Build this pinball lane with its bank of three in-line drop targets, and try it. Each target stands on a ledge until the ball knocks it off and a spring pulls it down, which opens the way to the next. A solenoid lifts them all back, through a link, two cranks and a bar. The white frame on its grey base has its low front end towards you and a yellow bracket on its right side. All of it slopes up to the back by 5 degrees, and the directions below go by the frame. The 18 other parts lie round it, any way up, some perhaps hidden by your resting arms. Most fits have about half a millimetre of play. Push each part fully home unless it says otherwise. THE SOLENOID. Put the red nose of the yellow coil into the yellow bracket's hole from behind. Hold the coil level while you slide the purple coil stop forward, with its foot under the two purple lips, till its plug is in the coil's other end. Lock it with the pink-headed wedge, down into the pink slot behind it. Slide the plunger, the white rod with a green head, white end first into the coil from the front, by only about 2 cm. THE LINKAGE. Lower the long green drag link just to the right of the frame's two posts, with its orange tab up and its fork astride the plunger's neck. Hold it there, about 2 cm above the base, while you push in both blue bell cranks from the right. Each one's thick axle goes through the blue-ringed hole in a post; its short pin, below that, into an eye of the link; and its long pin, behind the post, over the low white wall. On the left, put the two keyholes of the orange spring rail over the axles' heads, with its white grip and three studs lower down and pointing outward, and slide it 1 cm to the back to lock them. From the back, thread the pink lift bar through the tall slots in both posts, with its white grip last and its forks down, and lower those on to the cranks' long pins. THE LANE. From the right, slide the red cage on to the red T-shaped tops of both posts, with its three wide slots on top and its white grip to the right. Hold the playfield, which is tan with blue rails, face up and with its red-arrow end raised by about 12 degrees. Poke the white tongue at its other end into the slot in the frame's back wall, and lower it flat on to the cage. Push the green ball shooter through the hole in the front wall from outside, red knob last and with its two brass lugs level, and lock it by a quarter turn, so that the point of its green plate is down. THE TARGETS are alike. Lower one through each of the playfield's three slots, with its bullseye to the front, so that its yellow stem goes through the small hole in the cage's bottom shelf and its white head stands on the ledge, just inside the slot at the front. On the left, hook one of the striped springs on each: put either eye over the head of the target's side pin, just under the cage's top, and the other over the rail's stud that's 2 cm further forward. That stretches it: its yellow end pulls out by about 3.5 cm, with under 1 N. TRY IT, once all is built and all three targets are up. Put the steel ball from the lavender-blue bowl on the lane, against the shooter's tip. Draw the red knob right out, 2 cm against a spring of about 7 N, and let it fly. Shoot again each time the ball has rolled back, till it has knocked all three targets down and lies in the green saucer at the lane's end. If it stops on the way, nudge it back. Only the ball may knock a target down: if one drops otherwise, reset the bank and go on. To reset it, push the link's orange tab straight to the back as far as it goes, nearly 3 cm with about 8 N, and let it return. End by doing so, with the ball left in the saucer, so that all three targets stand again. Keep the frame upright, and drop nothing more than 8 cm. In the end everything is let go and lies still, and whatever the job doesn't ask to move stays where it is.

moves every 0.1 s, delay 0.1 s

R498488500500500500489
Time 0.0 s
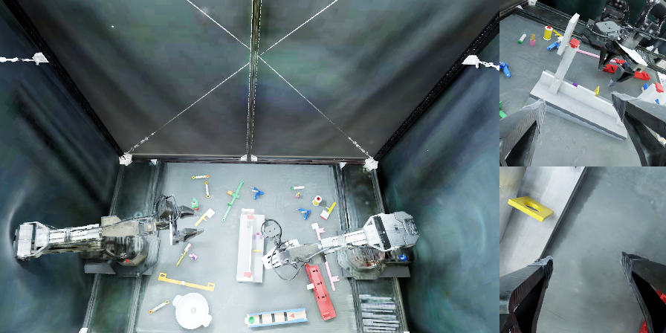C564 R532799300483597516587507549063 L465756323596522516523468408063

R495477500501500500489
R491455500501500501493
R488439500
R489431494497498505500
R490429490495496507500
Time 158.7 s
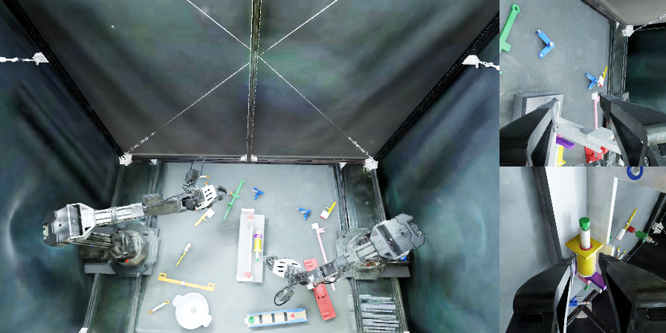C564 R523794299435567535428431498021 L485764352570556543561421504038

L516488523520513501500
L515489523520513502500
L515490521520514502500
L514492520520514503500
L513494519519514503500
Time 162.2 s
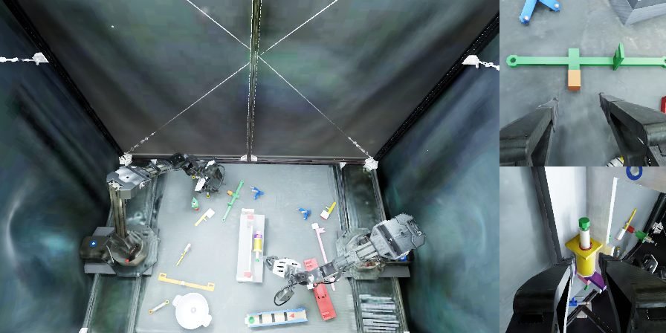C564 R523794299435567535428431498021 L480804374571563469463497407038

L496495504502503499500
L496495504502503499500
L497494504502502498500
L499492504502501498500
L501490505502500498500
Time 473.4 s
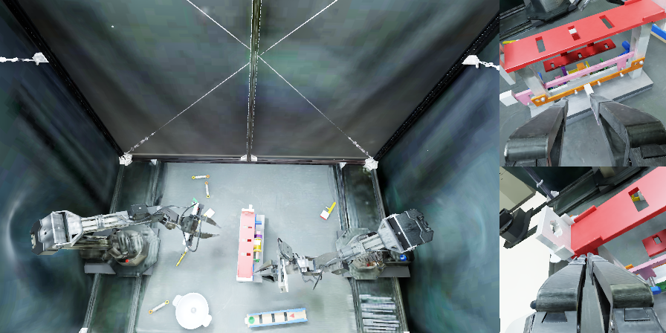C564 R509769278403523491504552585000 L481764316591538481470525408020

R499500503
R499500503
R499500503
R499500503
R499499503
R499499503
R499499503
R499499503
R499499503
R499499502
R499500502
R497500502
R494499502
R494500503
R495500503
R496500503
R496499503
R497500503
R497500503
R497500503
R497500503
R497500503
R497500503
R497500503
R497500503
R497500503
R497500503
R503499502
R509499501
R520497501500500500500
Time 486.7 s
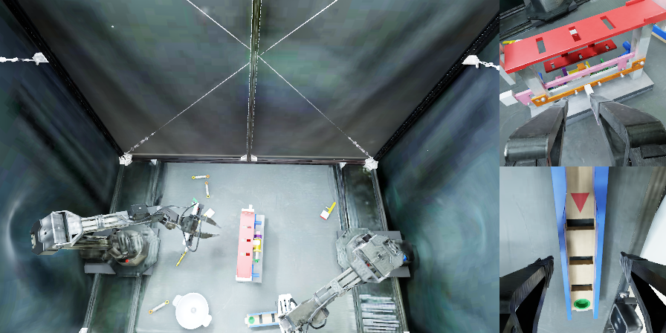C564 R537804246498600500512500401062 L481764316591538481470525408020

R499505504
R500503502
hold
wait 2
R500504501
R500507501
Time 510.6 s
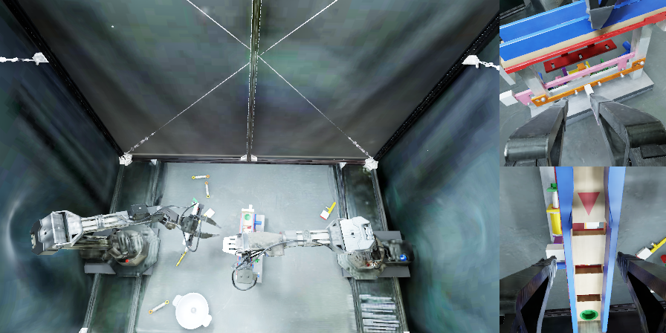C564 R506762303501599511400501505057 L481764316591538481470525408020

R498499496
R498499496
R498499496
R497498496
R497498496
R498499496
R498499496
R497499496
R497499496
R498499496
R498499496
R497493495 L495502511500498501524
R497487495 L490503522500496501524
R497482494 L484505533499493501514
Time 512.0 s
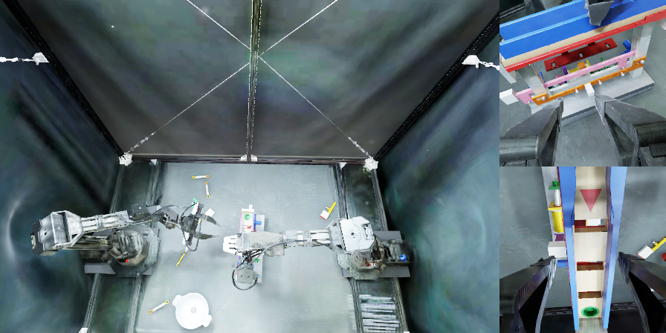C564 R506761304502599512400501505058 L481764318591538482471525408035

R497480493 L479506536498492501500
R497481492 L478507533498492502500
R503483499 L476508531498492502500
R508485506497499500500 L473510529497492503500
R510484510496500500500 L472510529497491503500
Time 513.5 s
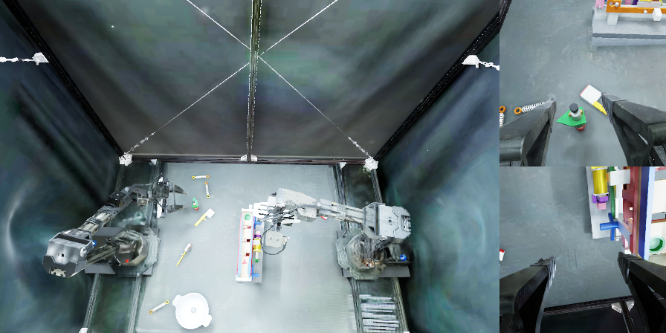C564 R530750323500600496401500514058 L445776352588546510506509401042

R533514510492504502500 L478528504494494499500
R533516511492504502500 L480531503493494498500
R533519512492505501500 L487530500495495498500
R531521512492505501500 L494528498496496499500
R530523512492506501500 L498529496497498499500
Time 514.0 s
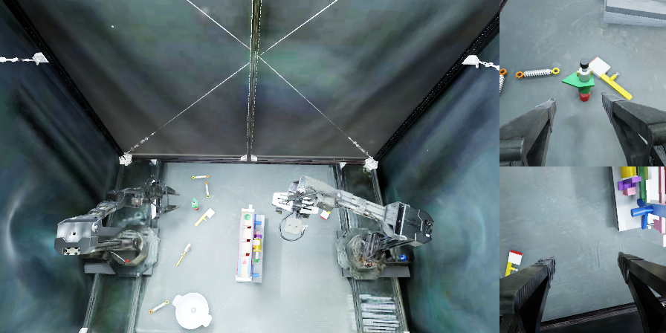C564 R546756330497599487402500521058 L437787355588546514514504401042

R518516506494504501500 L499520496497499500500
R517517507494504500500 L499517495497499500500
R520522508493503500500 L498518494
R526526513492505500500 L498522492498499501500
R526527516492506501500 L498519493498498501500
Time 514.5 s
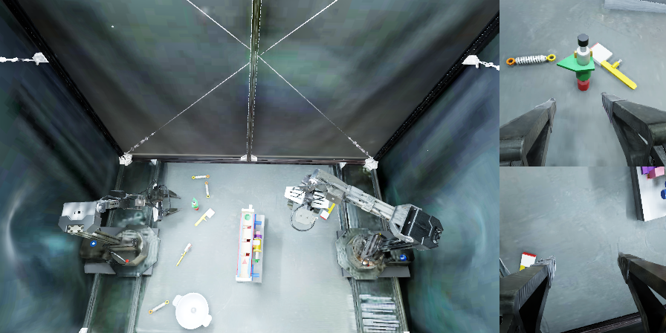C564 R557763336495598480404501528058 L436796354587546514514503401042

R525528515492506501500 L498516492497498501500
R524528514491506501500 L499514491497499501500
R524528515491506501500 L499509493
R524529516490506501500 L500505494
R524530515490506501500 L500503494
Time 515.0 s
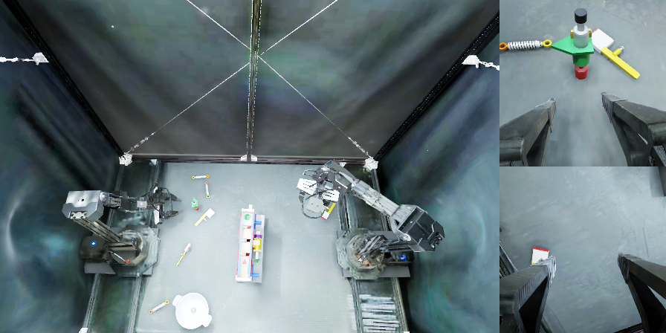C564 R569774345491596473407502536058 L436801353586548515516502401042

R525530514490506501500 L500502494
R525530513490506502500 L500501493
R526529513489507503500 L500501494
R527529510489507504500 L500501493
R529529507489507505500 L500501494
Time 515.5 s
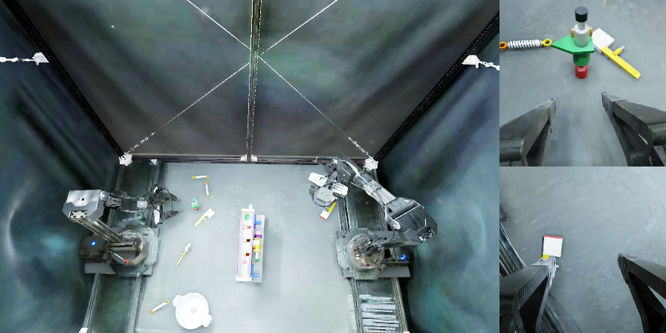C564 R583786353485591462410503544058 L436802353586548515516502401042

R527527505490507505500 L500501493
R515518501493505504500 L500501494
R512516499493505504500 L500501494
R511516497494504504500 L500501494
R514516498493505504500 L500501494
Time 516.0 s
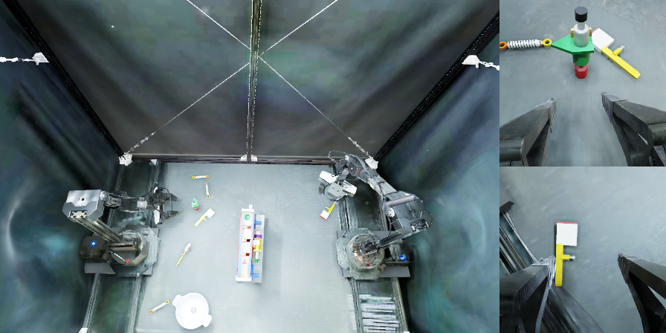C564 R592793356477588457413502550058 L436802353586548515516502401042

R512514498494504504500 L500501494
R507511497495503504500 L500501494
R504510496496503503500 L500501494
R503509495496502503500 L500501494
R503508495496502503500 L500501494
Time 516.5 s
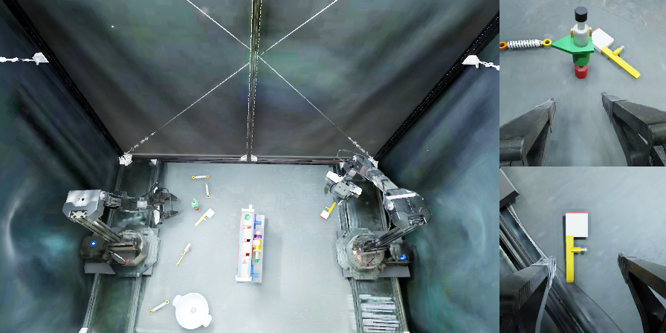C564 R598797356471585456416500554058 L436802353586548515516502401042

R503508495495502503500 L500501495
R503508496496503503500 L500500498
R502508495496502502500
R501507495496502502500
R499506495496501502500
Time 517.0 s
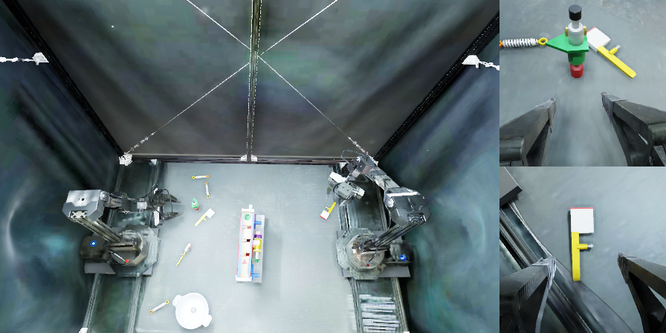C564 R600799356468584455417499556058 L436802352586548514516501401042

R498505496497501502500
R497504495497500501500
R497503496497501501500
R496503495497500501500
R496503495497500501500
R497503495497500501500
R496503495497500501500
R496503495497500501500
R496503495497500501500
R497503495497500501500
R496503495497500501500
R497503496497500501500
R497503497497500501500
R497502497
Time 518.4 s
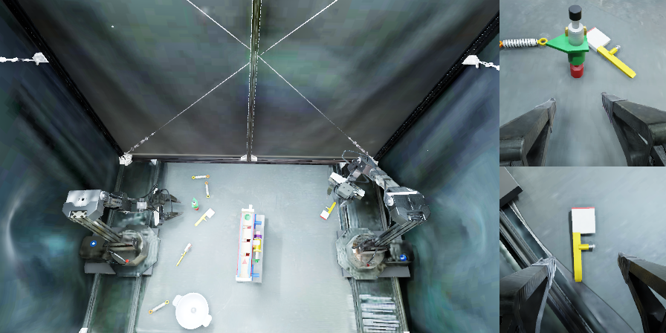C564 R600799356467583455418499557058 L436802352586548514516501401043

R497502497
R497502497
R497502497
R497502497
R498501498
R498501498
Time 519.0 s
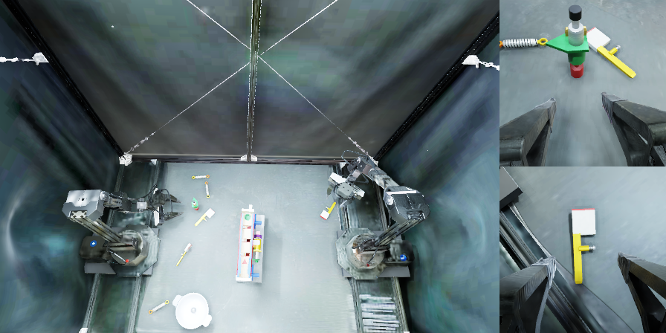C564 R600800355467582454418499557058 L436802352586548514516501401043

R498501498
R499501498
R499501498
R499501499
R499501499
R499501499
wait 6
L506503501
L512506502
L519511501500499500500
L522513501
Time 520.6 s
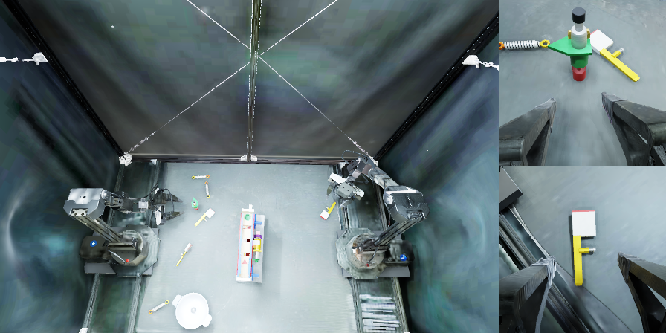C564 R600800355467582453418499557058 L438803353586548516517501401043

L516510500
L514509501499499500500
L513508503
L512507502
L511506502
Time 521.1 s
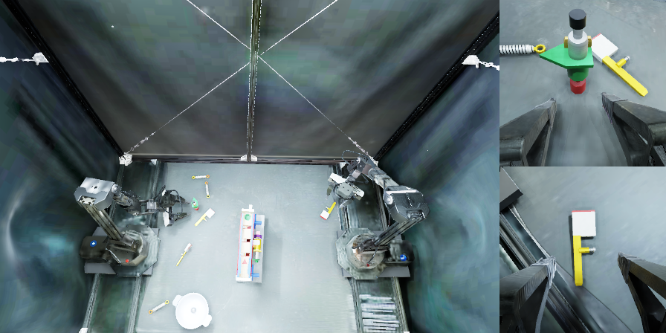C564 R600800355467582453418499557058 L444807353586548517519500402043

L510505505
L510504504
L509503504
L509503504
L510504504
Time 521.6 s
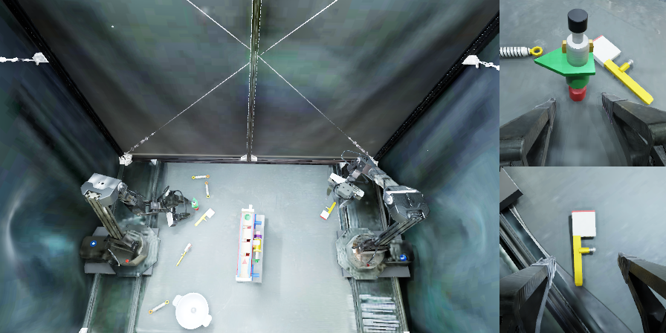C564 R600800355467582453418499557058 L447809354586548517520500402043

L510503503
L508502502
L505500502
L503500502
L503500503
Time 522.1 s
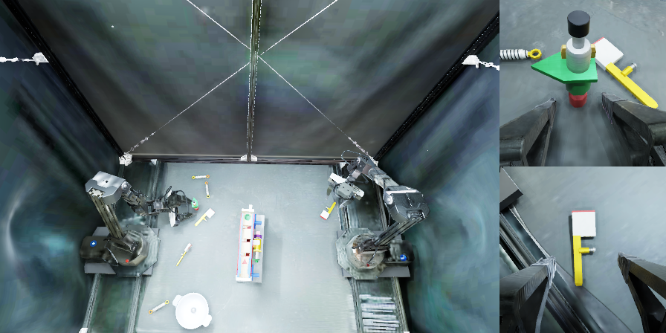C564 R600800355467582453418499557058 L449810354586548517520500402043

L503500503
L503500502
L503500502
L503500502
L503500502
L503499502
L503499502
L503500502
L503499502
L503500502
L503499502
L503499502
L503500501
L503499502
L503499502
L503499502
L503499502
L503499502
L502500501
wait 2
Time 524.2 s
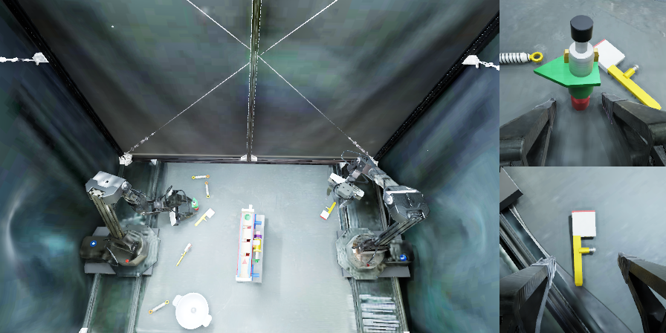C564 R600800355467582453418499557058 L450810355586548517519501402043

hold
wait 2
L500500500500499500460
L500500500500499500460
L500500499500500500471
L500500499500500500484
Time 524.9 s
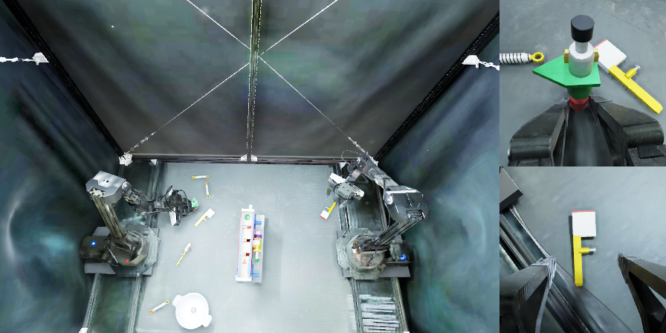C564 R600800355467582453418499557058 L450810355586548517519501402017

L500500499499500500485
L500500499499500500485
hold
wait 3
L500494500
L500487500
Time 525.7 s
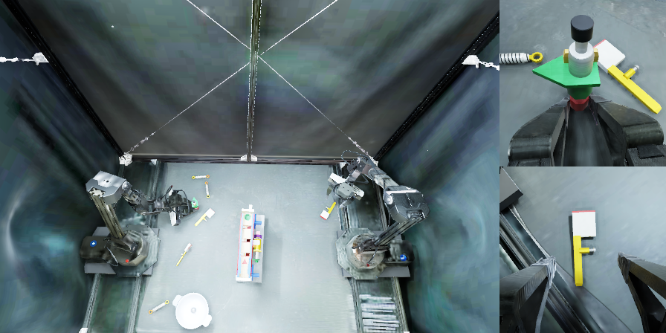C564 R600800355467582453418499557058 L450810354586548517519500402016

L501478501
L501472501502499500490
L511472508501493502490
L520475515499487504490
L530476511496483503490
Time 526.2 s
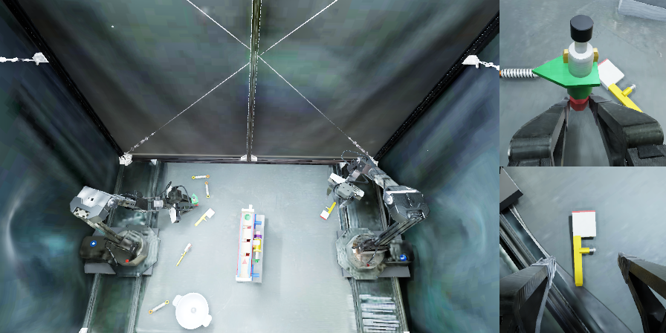C564 R600800355467582453418499557058 L453800357583551522526499404016

L533475507493481501490
L533475495488481498490
L531476486485482497490
L520483489490489497490
L517485484489492497490
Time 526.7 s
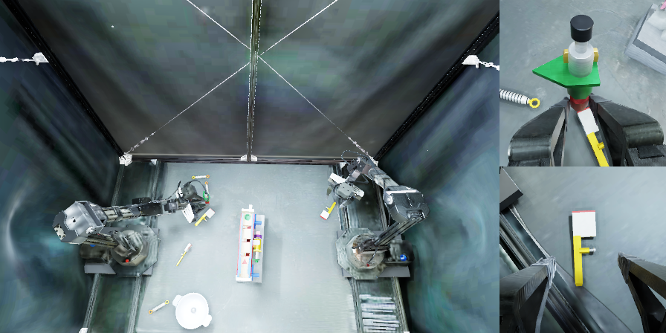C564 R600800355467582453418499557058 L464793354576556532547486413016

L516484479486491496490
L516485479489494496490
L516485475488495497490
L515486471485494498490
L514486472487496498490
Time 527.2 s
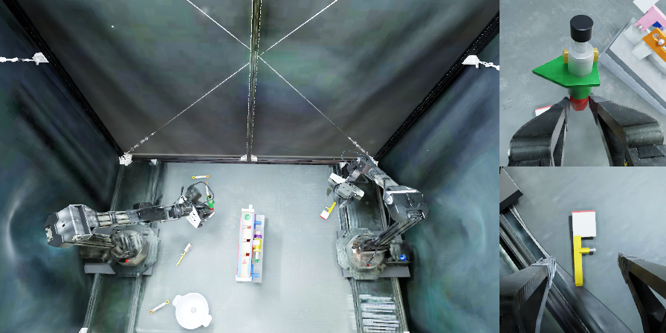C564 R600800355467582453418499557058 L470790343574562528557467425016

L513486469487497499490
L512486468485496500490
L512486468487497500490
L511486466487499501490
L510485464487500502490
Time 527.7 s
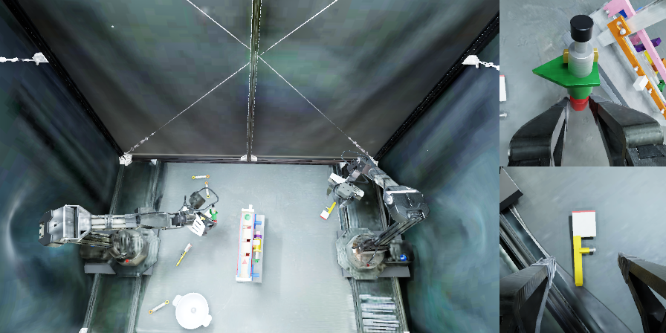C564 R600800355467582453418499557058 L473787328571568517561452437016

L510485464487500502490
L508485463487500503490
L507484462487501503490
L506483461487502504490
L505481461487502505490
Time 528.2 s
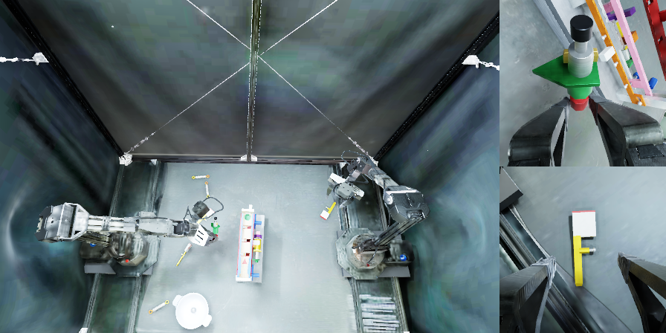C564 R600800355467582453418499557058 L475783313566575504564445447016

L503480460487502506490
L502479459487502506490
L503484473492502503490
L501483474493502504490
L500480471492503506490
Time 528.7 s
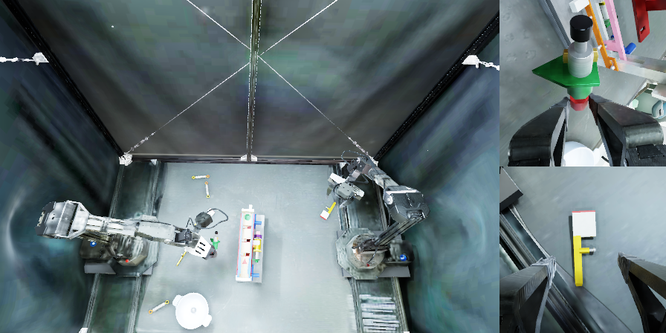C564 R600800355467582453418499557058 L474778297558581488570444456016

L498478462490504508490
L500483473493503505490
L497479468493504509490
L493471458491505513490
L489464448490506517490
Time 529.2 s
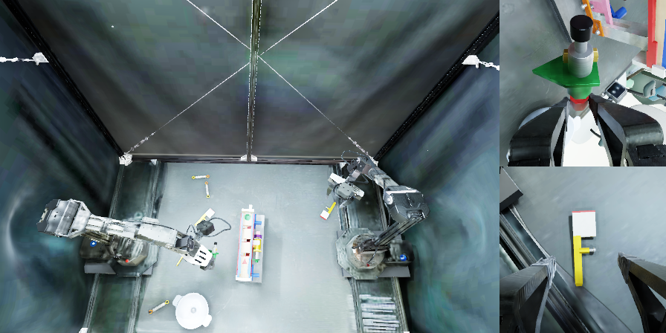C564 R600800355467582453418499557058 L472769282545586475576449459016

L488461448490506519490
L492461451492504520490
L495462453493502521490
L506469458494499520490
L516476463496496518490
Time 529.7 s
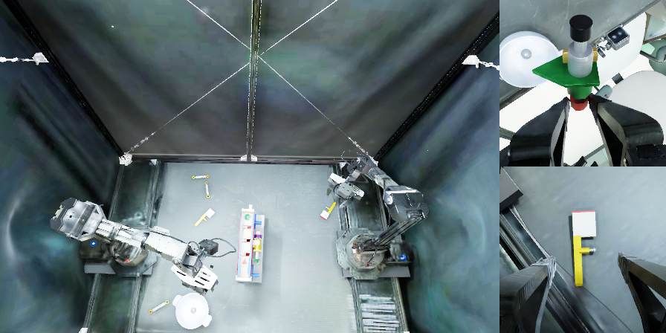C564 R600800355467582453418499557058 L468756263518591463586467461016

L516484476497496512490
L523493483498494508490
L531499486498491507490
L536503487498490508490
L537505490498489507490
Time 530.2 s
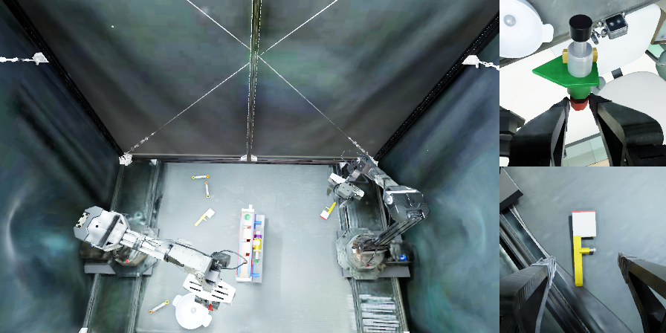C564 R600800355467582453418499557058 L478753252505592461594483472016

L539508493499488507490
L531505497499490505490
L528505498499491504490
L525504499499492503490
L520502500499494502490
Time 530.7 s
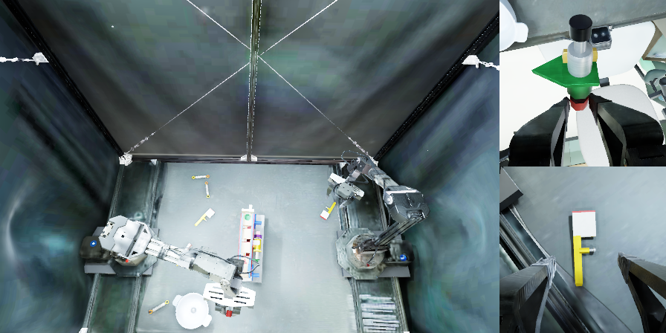C564 R600800355467582453418499557058 L492759248500592461599494487016

L517501501498495501490
L515501501498495501490
L515501502499495501490
L513499502499496501490
L509496502499497500490
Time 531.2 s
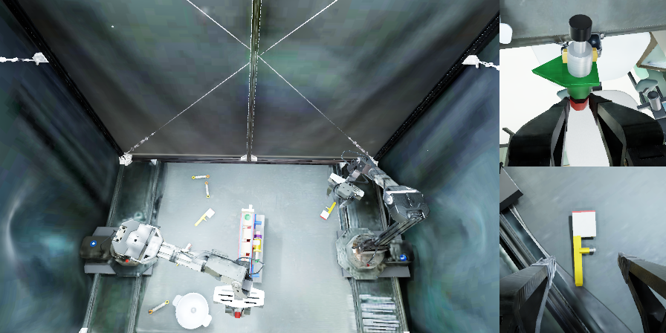C564 R600800355467582453418499557058 L497763247499592461600498492016

L506496503
L505497504
L506499505
L505501505499498499490
L504501506
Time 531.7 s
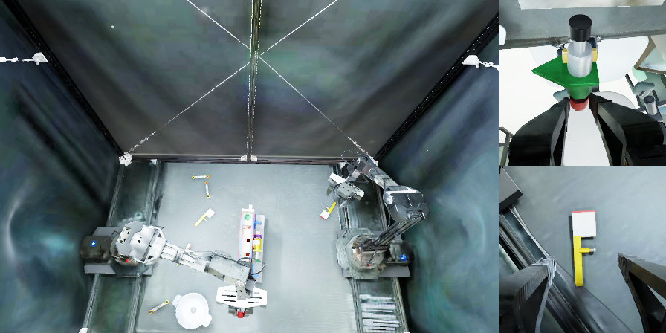C564 R600800355467582453418499557058 L499765248499592461600498494016

L502500505
L501498504
L500497503
L500497504
L500497504
L500496503
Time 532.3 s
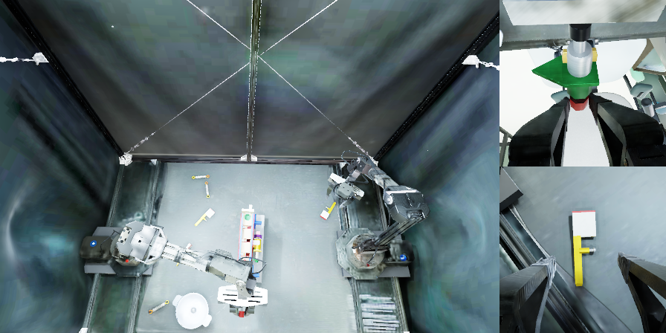C564 R600800355467582453418499557058 L500766248500592461600498495016

L500496503
L500497503
L500496502
L500496503
L500496502
L500496502
L500496502
L500496506
L500496508
L500495509500501500490
L499495506
L500493503
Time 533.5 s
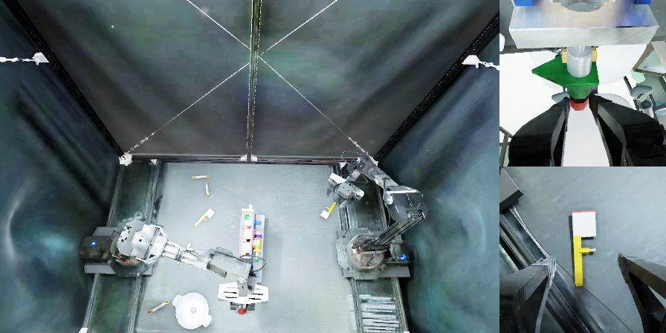C564 R600800355467582453418499557058 L500766250499592461600499495016

L501493501
L501494501
L502494501
L502493501
L501494501
L502494501
L502493501
L501494501
L502493501
L502493501
L502494501
L502494501
L502493501
L502494501
L502494501
L502493501
L502494501
L502494501
L502494501
L502494501
L502494501
L502494501
L501494501
L500495500
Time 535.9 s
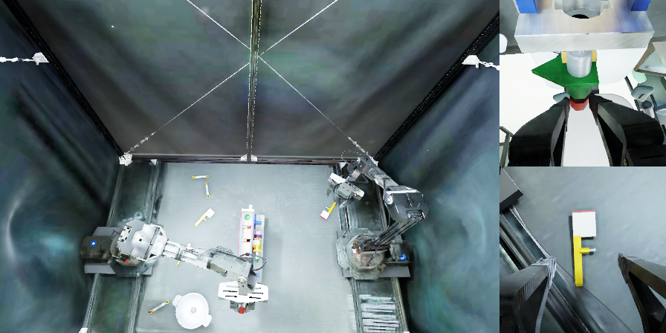C564 R600800355467582453418499557058 L500766251498592461600499494017

L500496500
L500496500
L500497500
L500497500
L500497500
L500497500
L500497500
L500497500
L500496500
L500497500
L500497500
L500497500
L500495500
L500493501
L500494501
L500495501
L500496501
L500497500
